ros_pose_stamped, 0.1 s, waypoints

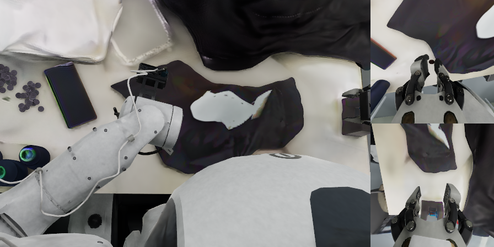R 288 -449 151, 8 47 -88, 100 0 9, 59. L 257 87 72, 20 -12 -97, -23 -97 7, 12. Camera 110 203 858, 17 -26 -95, -3 -96 26
right_pose: {position: {x: 0.2884, y: -0.4490, z: 0.1514}, orientation: {x: -0.677, y: -0.694, z: -0.202, w: 0.138}}
right_gripper: {position: 0.0593}
left_pose: {position: {x: 0.2566, y: 0.0868, z: 0.0723}, orientation: {x: 0.987, y: -0.113, z: 0.108, w: 0.046}}
left_gripper: {position: 0.0120}

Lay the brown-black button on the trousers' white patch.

right_pose: {position: {x: 0.2873, y: -0.4490, z: 0.1515}, orientation: {x: -0.681, y: -0.691, z: -0.203, w: 0.135}}
right_gripper: {position: 0.0596}
left_pose: {position: {x: 0.2560, y: 0.0618, z: 0.0726}, orientation: {x: 0.982, y: -0.142, z: 0.114, w: 0.052}}
left_gripper: {position: 0.0000}
